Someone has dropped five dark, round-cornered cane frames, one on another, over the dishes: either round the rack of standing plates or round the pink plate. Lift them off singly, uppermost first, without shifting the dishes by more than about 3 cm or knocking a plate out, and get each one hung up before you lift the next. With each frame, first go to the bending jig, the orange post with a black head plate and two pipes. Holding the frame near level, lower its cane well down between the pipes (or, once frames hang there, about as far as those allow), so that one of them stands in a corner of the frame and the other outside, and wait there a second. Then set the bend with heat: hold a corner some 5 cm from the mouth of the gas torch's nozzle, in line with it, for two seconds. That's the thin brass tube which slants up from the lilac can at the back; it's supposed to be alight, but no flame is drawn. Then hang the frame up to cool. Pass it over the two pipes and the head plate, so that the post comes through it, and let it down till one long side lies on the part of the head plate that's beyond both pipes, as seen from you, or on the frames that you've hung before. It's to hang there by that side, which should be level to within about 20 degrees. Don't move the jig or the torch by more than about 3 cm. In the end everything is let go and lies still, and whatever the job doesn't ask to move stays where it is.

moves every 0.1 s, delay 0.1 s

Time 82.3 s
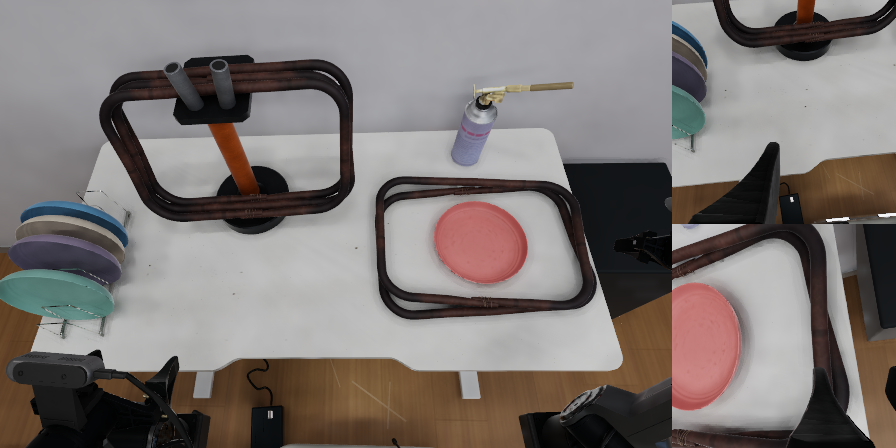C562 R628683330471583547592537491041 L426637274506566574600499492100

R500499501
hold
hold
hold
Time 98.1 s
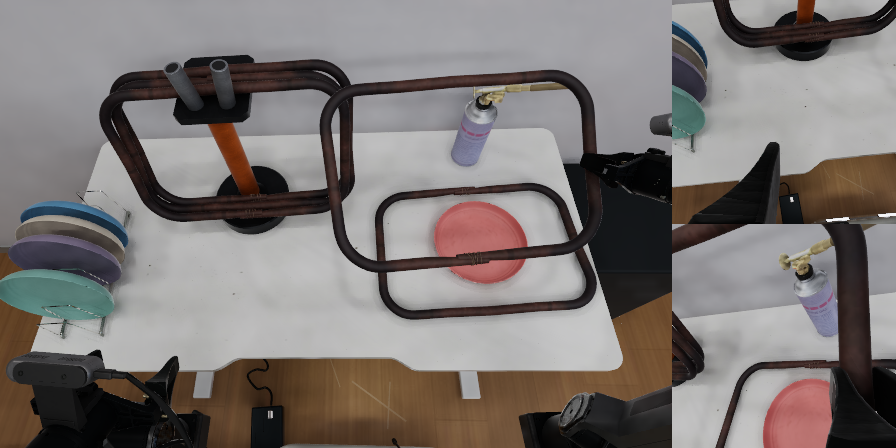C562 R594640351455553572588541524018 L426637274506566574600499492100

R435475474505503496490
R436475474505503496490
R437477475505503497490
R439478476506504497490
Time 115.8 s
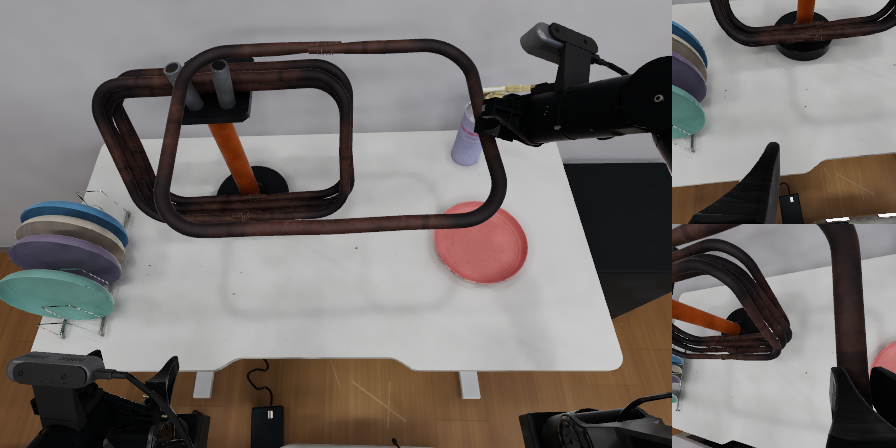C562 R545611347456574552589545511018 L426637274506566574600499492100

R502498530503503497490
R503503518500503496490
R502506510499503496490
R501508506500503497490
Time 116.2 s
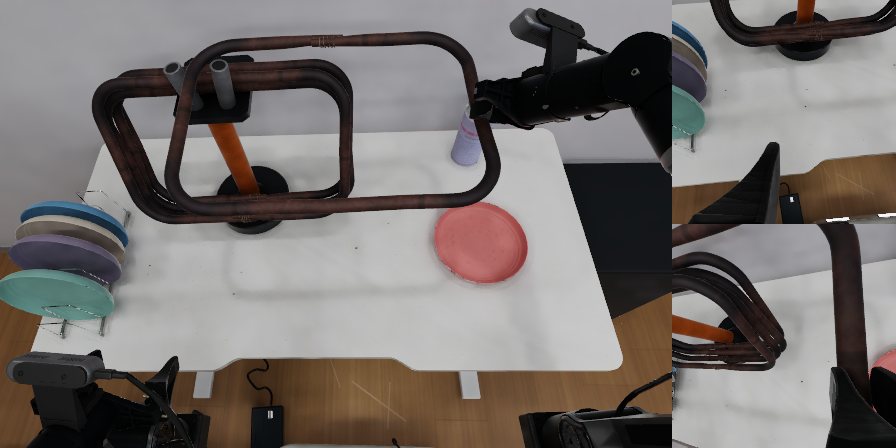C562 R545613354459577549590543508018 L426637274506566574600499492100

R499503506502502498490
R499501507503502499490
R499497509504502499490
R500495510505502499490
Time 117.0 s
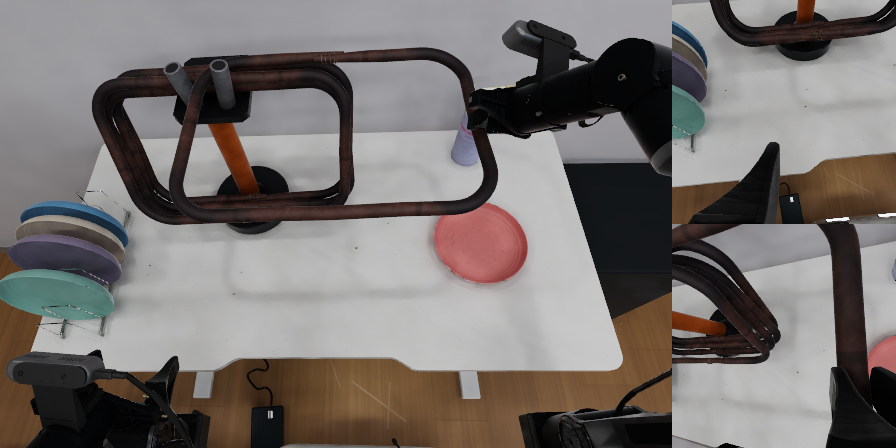C562 R545617352461580546591542505018 L426637274506566574600499492100

R501494510506501499490
R501495509505501499490
R500496506503501500490
R499497503
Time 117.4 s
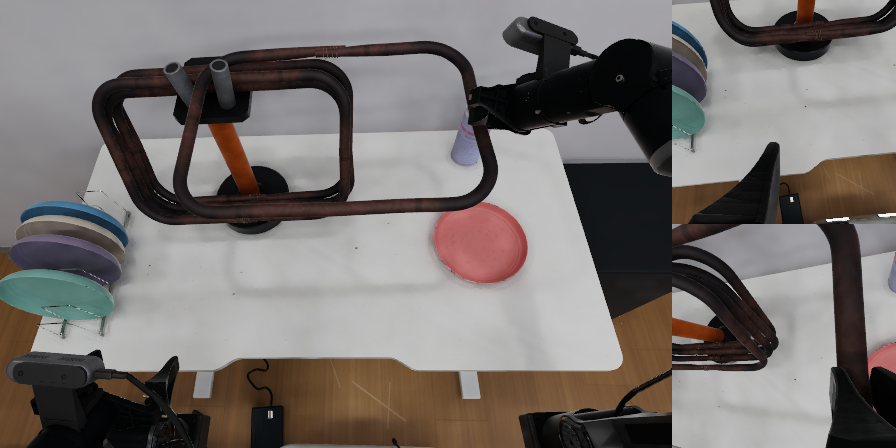C562 R545616354462578549591540506018 L426637274506566574600499492100

R499498502
R499498501
R499498501
R499498501
hold
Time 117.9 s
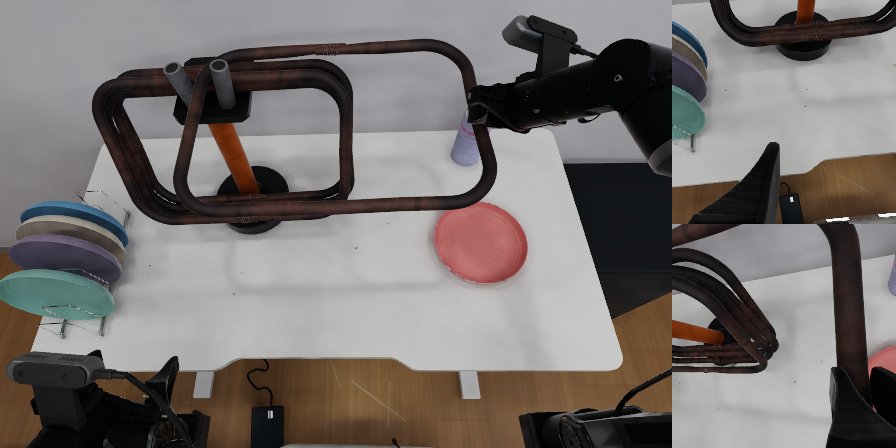C562 R545616354462578550591540506018 L426637274506566574600499492100

hold
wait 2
R500496502501500500490
R501491503502500501490
R501484505505499502490
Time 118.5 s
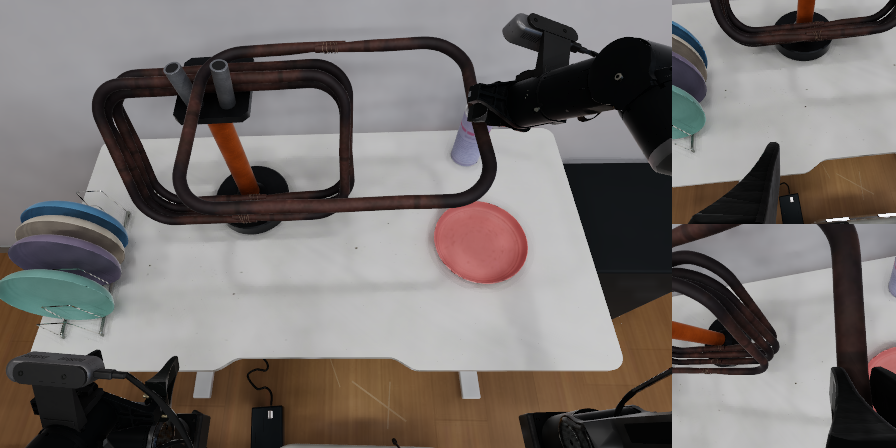C562 R545615355462578551591540506018 L426637274506566574600499492100

R501479506508499504490
R501479498508499504490
R502480490508499505490
R502485470506500504490
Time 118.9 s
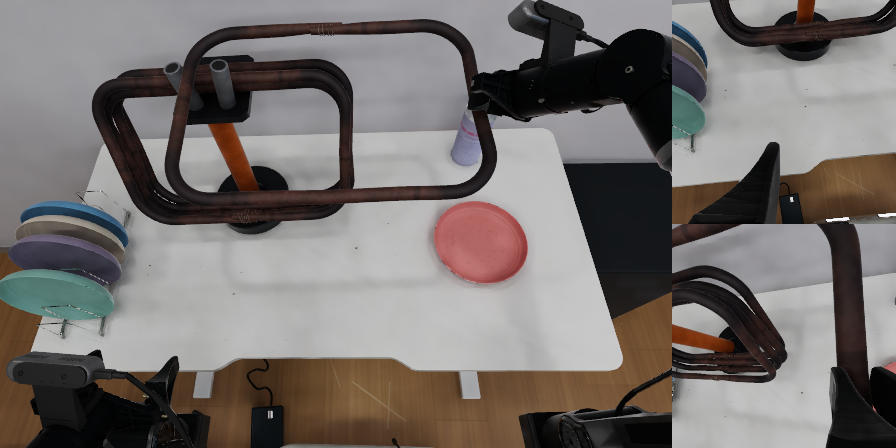C562 R544610356459573555590543510018 L426637274506566574600499492100

R502493455503499503490
R506503448
R511509448499499501490
R526517465499501500490
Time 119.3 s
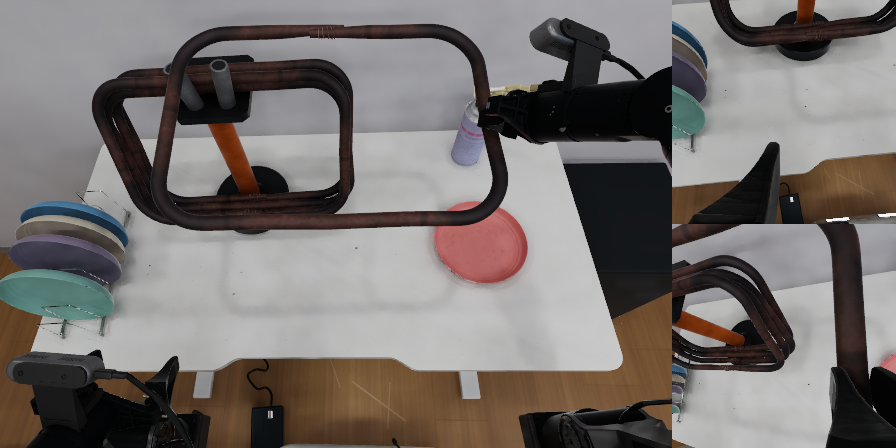C562 R545607343457569558588545513018 L426637274506566574600499492100

R540523482
R553528499499502500490
R559531507500501501490
R561531511501500502490
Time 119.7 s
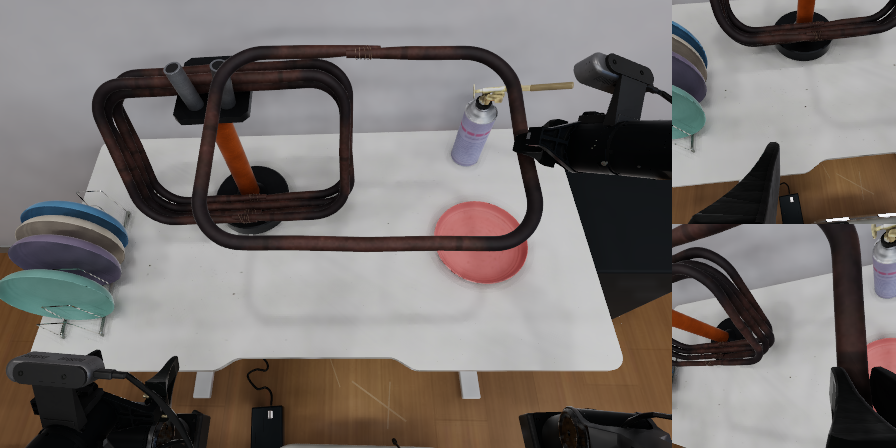C562 R560613339460569560589544510018 L426637274506566574600499492100

R562532513502500503490
R561532513503499504490
R560532512505498505490
R558532512506497505490
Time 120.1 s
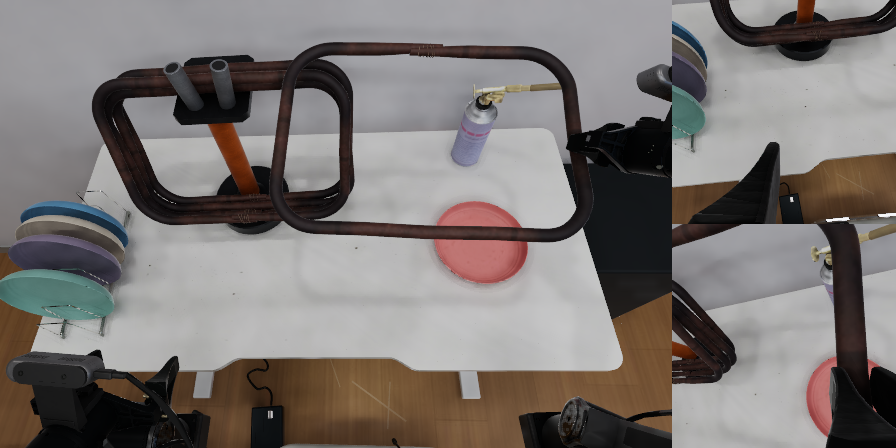C562 R584622346463566566590543508018 L426637274506566574600499492100

R556531511508496505490
R554530512510495504490
R554528512513495503490
R543528513512494504490
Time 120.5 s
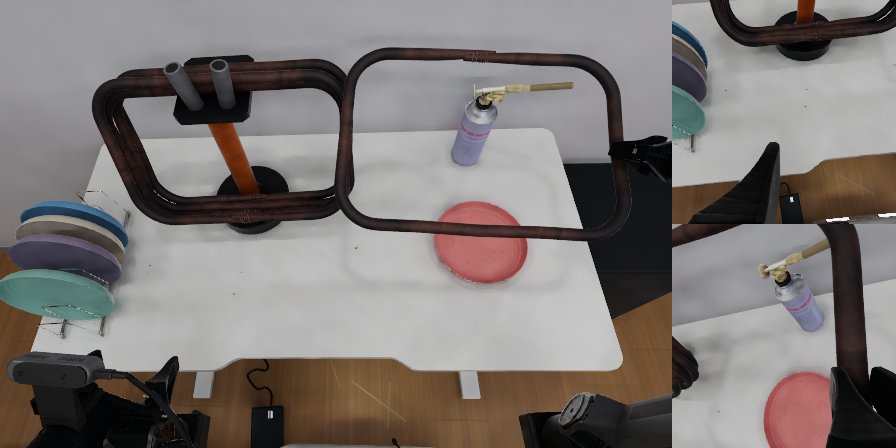C562 R606634351463560571590542511018 L426637274506566574600499492100

R532528513511494504490
R510525513508494506490
R494523512505493507490
R486516509503494507490
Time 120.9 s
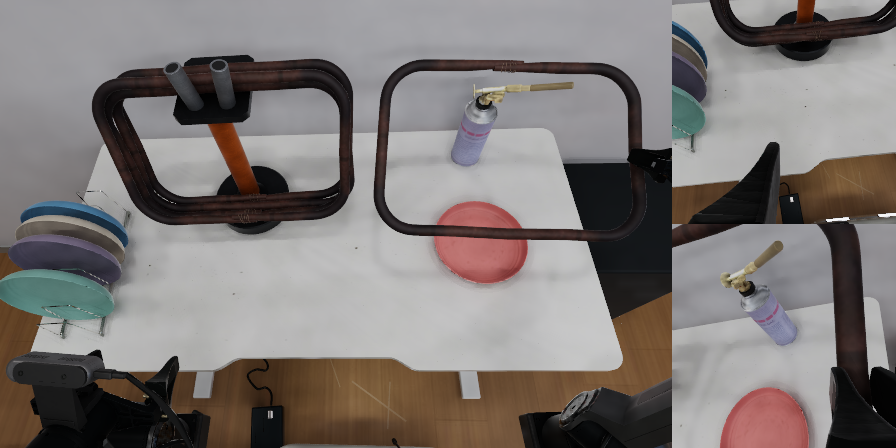C562 R619645356463554576590540516018 L426637274506566574600499492100

R483510507502494507490
R484503503501495506490
R486499500501496506490
R489496498501496505490
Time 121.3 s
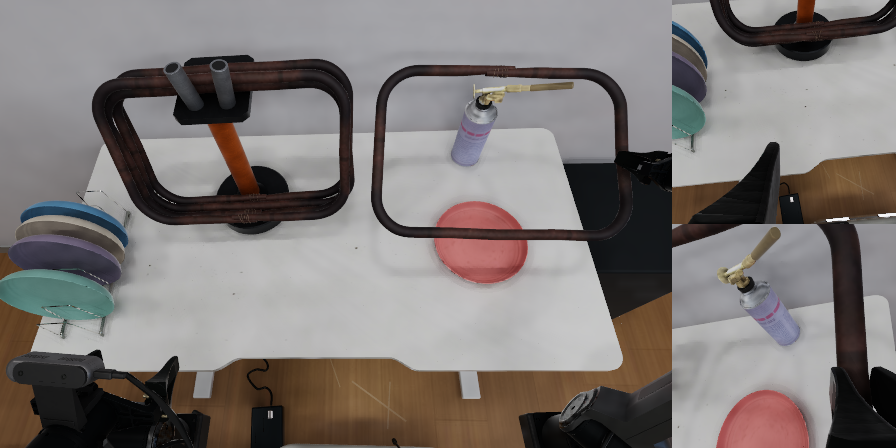C562 R618650359460553575589542518018 L426637274506566574600499492100

R490496497501497505490
R489497497501497506490
R488497496501496506490
R489497496501497505490
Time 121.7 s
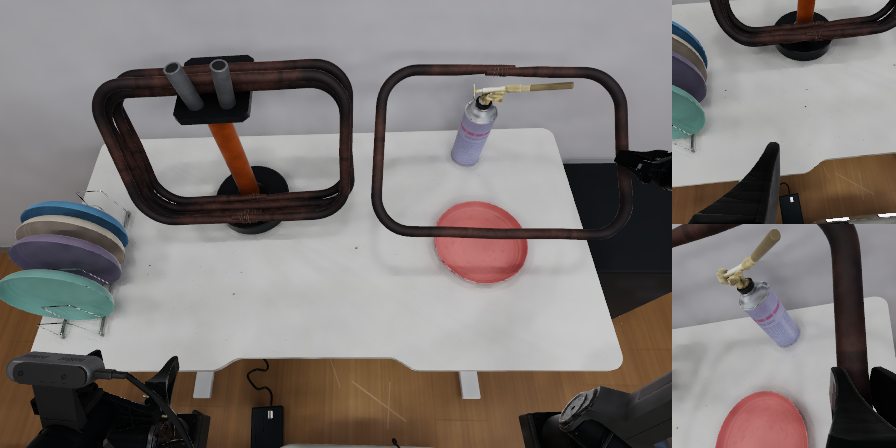C562 R618649360460552575589542518018 L426637274506566574600499492100

R490498496501497505490
R494500497500498503490
R497500498
hold
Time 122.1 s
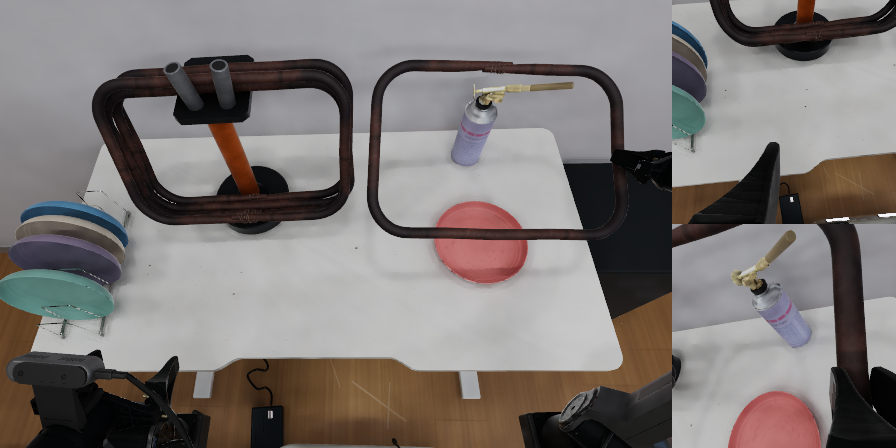C562 R615648359456550575587545521018 L426637274506566574600499492100

R500502499
hold
hold
hold
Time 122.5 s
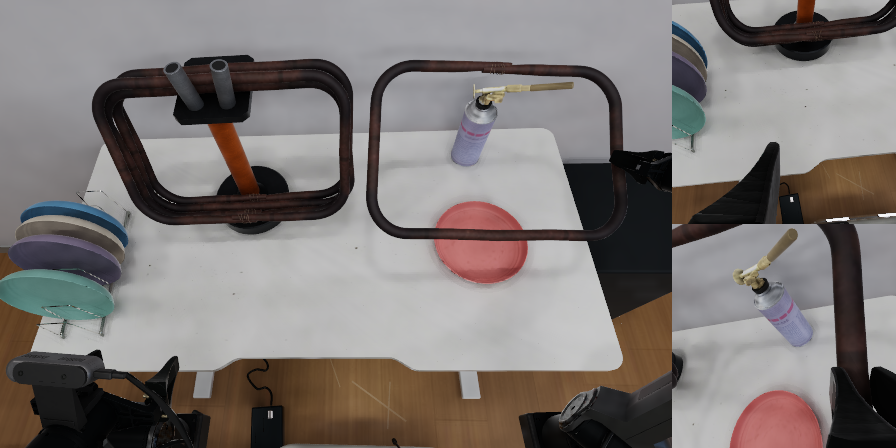C562 R615649359456550574587545521018 L426637274506566574600499492100

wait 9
R493497497
R485493494501499499490
R468484486502498498490
R453474482504497496490
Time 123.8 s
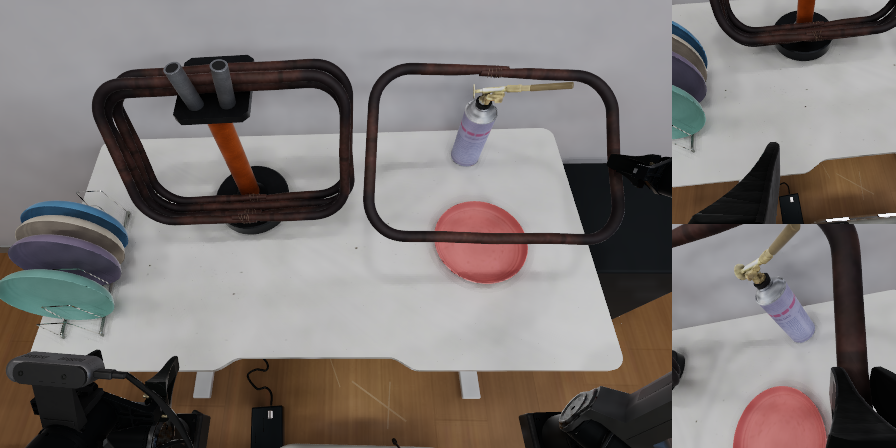C562 R613649357455551574586546521018 L426637274506566574600499492100

R439468478505497496490
R434466476505497495490
R433468475505498495490
R434469475505499495490
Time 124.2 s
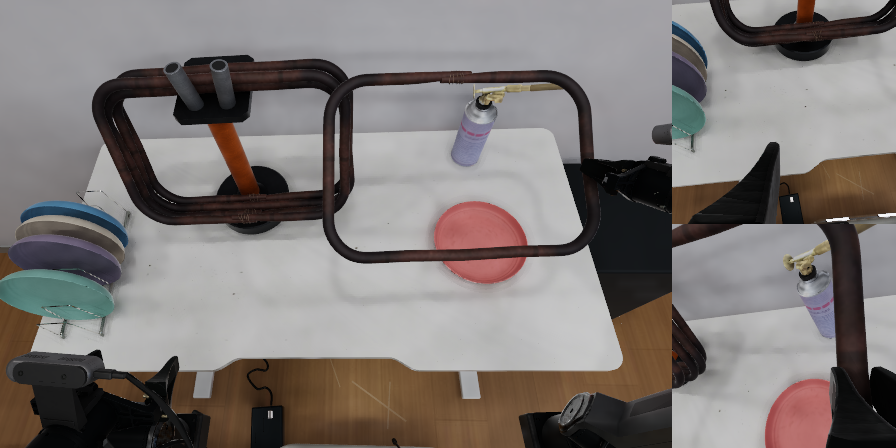C562 R593640349455550574588541526018 L426637274506566574600499492100

R434472474504500496490
R434473474504501496490
R435476474505502497490
R437477475505503497490
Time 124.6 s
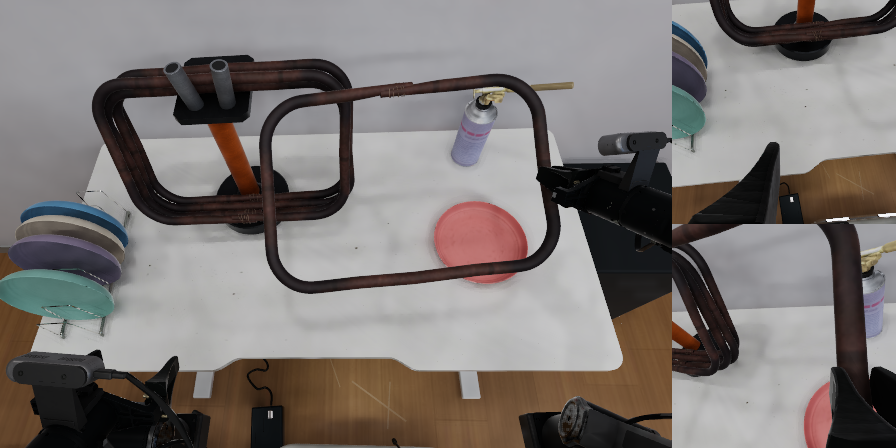C562 R570632339456550575589533531018 L426637274506566574600499492100

R442480483505504498490
R446481491505505500490
R448483502505506501490
R448483510505507501490
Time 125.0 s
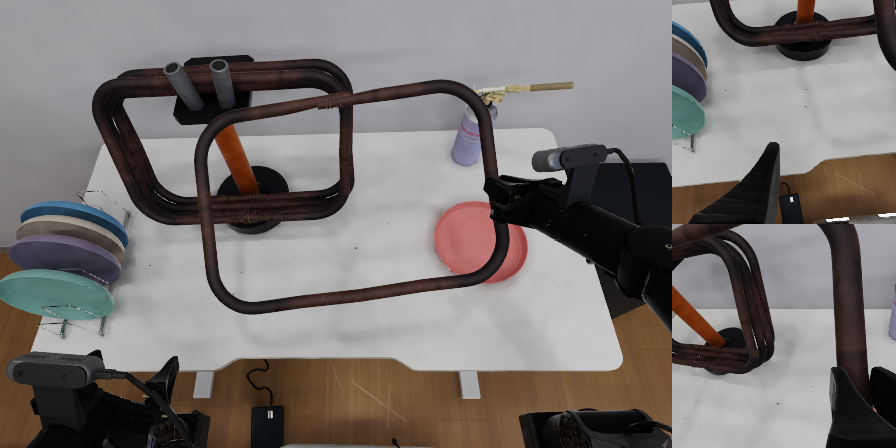C562 R548627333456548576589530533018 L426637274506566574600499492100

R445481515506508503490
R443478519507509505490
R441475521509508508490
R440471522512507509490
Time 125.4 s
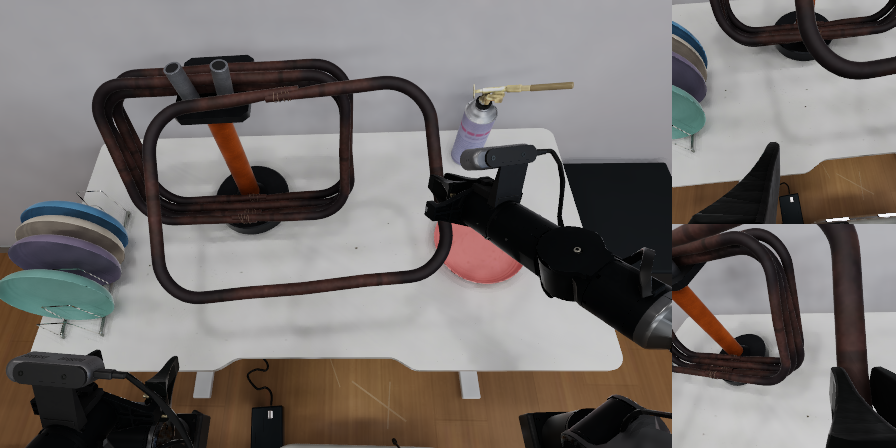C562 R528626335458546578590531530018 L426637274506566574600499492100

R442469528514506509490
R446468532514506510490
R454469541515506509490
R460470548515505508490
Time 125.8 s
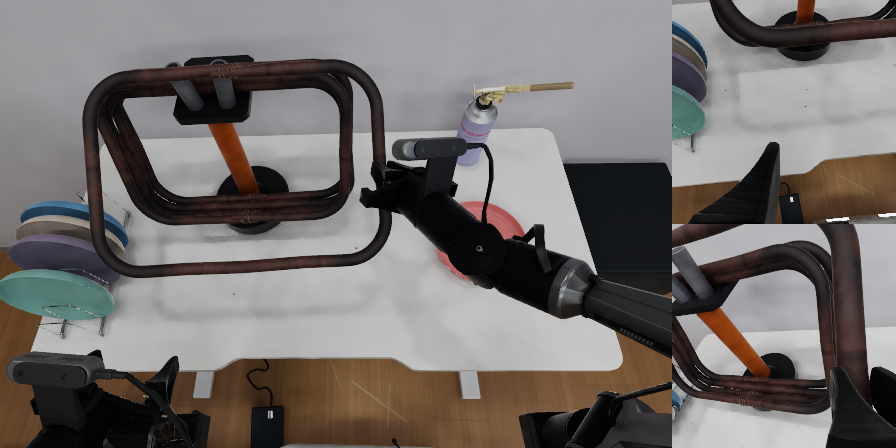C562 R507625341457539581589535530018 L426637274506566574600499492100

R468474550515505506490
R473478550515504505490
R484488540515504503490
R492496532515504501490
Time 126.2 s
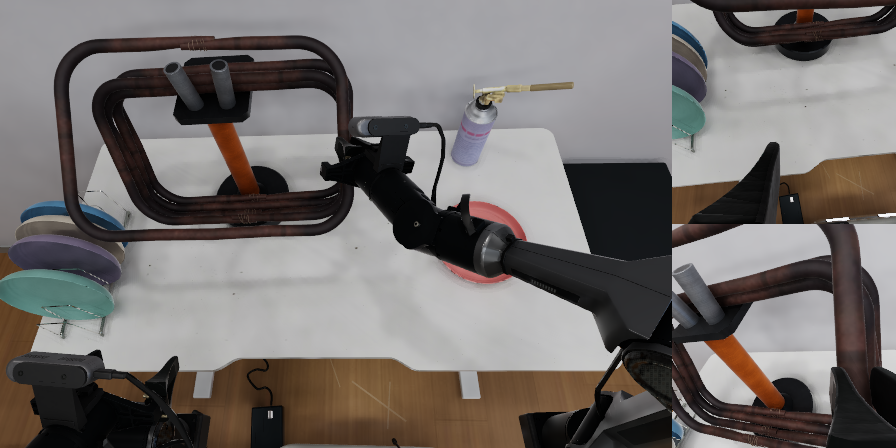C562 R495627354457533584588536532018 L426637274506566574600499492100

R499502520515504499490
R501504514515503498490
R503502510515503498490
R504503508515503499490
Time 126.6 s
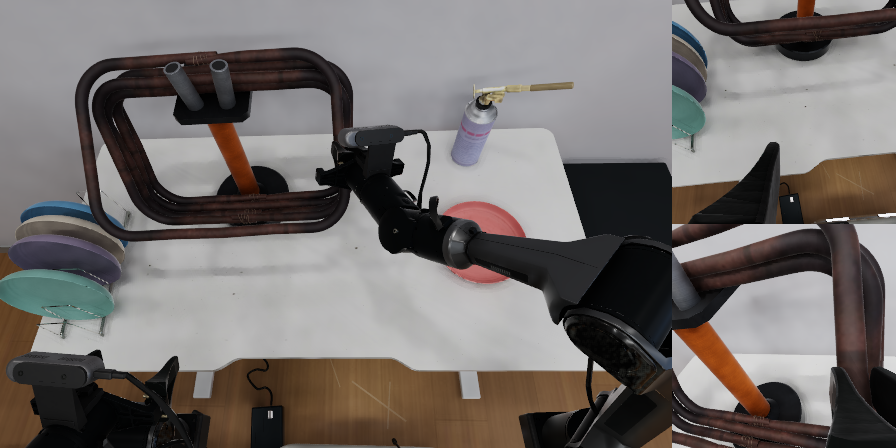C562 R494637359459530586590529533018 L426637274506566574600499492100

R503500508514503501490
R503503508513502501490
R502504507512501501490
R502506507511500501490
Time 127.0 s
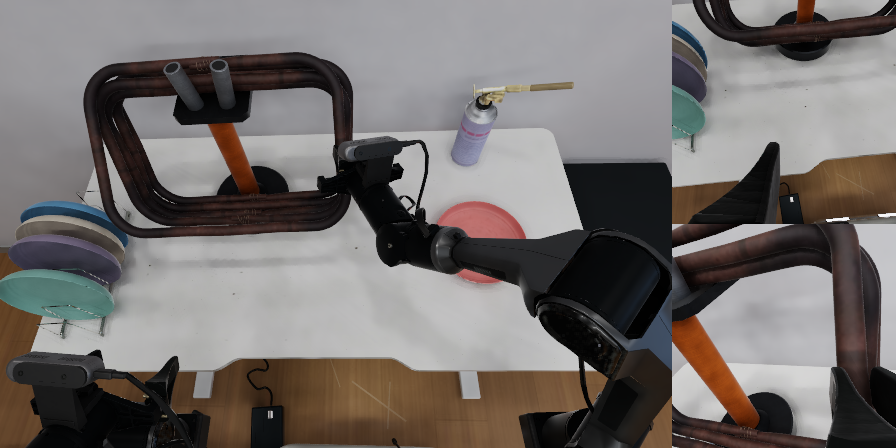C562 R494640361461522589591525534018 L426637274506566574600499492100

R502505506509500501490
R502504504507500500490
R502502503504500500490
R502501502503500500490
